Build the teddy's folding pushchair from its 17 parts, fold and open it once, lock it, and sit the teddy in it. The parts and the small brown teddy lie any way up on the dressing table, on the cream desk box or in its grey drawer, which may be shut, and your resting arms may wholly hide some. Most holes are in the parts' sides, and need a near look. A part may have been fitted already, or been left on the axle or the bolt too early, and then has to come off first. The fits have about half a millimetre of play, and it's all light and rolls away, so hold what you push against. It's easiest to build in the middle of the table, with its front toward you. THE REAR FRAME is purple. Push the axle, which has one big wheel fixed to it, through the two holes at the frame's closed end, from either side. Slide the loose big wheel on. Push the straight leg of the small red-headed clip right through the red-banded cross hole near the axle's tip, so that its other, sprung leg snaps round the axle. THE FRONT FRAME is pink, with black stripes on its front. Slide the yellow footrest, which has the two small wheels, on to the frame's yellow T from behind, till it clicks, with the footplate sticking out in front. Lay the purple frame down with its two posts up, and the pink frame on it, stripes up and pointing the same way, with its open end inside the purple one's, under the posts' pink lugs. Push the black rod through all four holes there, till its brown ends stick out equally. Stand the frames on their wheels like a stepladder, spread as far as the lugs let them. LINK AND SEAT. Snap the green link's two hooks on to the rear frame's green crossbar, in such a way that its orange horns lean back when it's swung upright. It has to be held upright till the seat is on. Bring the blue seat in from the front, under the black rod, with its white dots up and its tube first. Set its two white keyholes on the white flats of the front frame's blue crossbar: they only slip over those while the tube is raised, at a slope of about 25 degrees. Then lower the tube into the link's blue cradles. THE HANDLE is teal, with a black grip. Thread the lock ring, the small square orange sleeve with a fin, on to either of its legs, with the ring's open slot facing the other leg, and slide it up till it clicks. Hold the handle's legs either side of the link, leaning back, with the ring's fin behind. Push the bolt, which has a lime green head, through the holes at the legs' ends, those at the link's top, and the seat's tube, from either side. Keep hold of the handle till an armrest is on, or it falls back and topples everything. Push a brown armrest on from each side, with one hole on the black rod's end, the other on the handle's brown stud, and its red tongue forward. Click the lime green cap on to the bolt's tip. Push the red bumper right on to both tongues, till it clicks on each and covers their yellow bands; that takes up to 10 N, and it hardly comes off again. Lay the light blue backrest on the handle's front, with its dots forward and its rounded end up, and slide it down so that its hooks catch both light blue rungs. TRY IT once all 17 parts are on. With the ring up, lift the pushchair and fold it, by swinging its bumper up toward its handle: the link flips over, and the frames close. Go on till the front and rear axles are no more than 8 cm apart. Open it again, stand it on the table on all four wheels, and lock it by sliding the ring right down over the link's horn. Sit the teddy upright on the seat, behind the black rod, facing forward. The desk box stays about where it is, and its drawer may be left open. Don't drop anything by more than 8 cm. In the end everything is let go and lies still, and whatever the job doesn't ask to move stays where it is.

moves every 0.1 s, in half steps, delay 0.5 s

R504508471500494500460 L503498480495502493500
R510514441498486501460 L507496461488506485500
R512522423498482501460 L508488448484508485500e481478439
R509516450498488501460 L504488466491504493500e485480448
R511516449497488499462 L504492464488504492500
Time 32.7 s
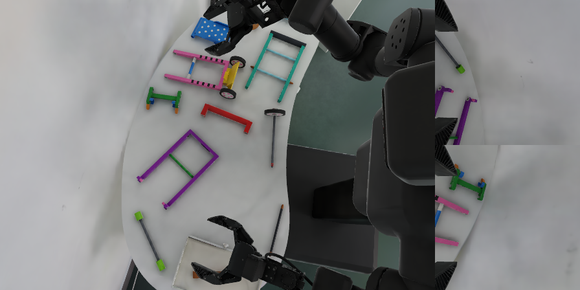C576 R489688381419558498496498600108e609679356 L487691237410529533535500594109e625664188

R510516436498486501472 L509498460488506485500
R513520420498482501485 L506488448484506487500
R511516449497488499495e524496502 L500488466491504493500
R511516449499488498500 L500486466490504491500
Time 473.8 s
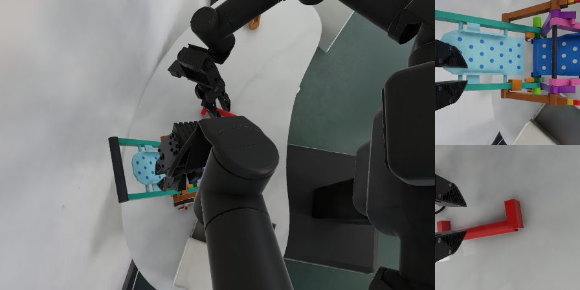C576 R509727333529593476554505584035e554630379 L473656270459591490525500403020e525560204

R503502503
R503502503
R503502503
hold
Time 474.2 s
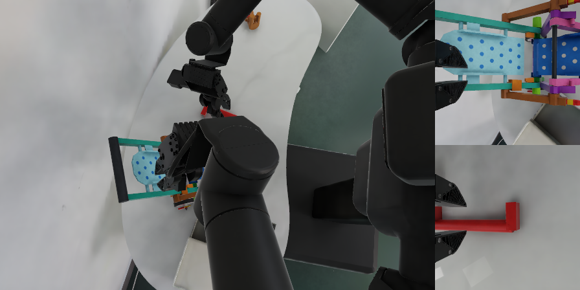C576 R510727335525597494539495592035e544611373 L473656270459591490525500403020e525560204

R506516500
R508530499502500499500
R509532501
R506526500e481494471
R503518503e481488471
R501512504
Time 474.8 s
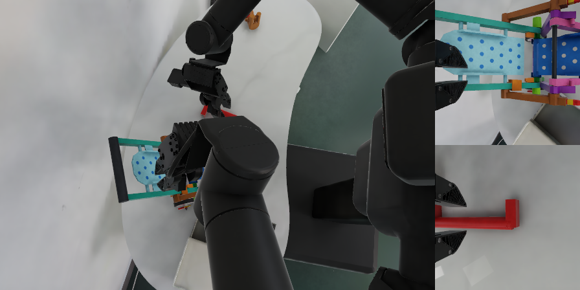C576 R510728336526596494539495592035e544611373 L473656270459591490525500403020e525560204

R500512504
R502514499e484492474
R503514501e481488467
R500508506
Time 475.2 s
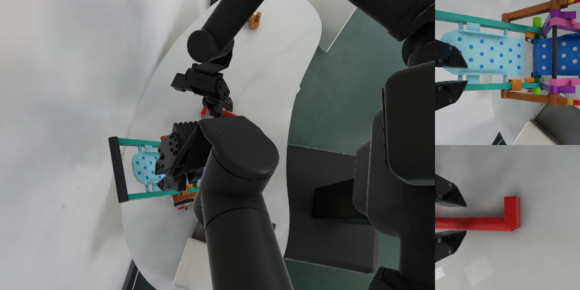C576 R512733335526596494539495592035e542611369 L473656270459591490525500403020e525560204

R498506505
R499502498502500499465e491494482
R499502498502500499465e492494484
R496498501502500499475
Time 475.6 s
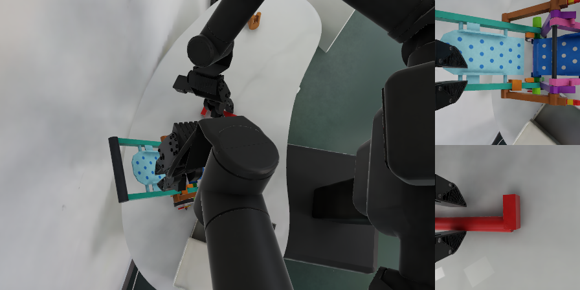C576 R513736335526596494539495592035e539610366 L473656270459591490525500403020e525560204

R496498501500500500481
R498498501500500500481
R498500501500500500481
hold
